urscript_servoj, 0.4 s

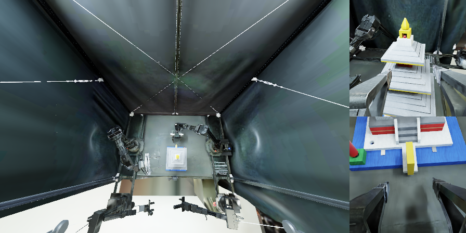R joints -27 42 -9 -132 -89 50, 49 -20 38, -82 2 -57, 3 100 -1, 60. L joints -57 -20 28 92 67 -102, -166 119 382, 18 -98 -4, -98 -18 4, 60. Camera -180 15 1234, 43 -1 -90, 1 -100 1
servoj([-0.4772, 0.7294, -0.1591, -2.3040, -1.5520, 0.8658]) # right
rq_move(18) # right
servoj([-0.9906, -0.3430, 0.4972, 1.5986, 1.1712, -1.7774]) # left
rq_move(18) # left

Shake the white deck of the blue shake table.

servoj([-0.4665, 0.7276, -0.1644, -2.3001, -1.5558, 0.8640]) # right
rq_move(0) # right
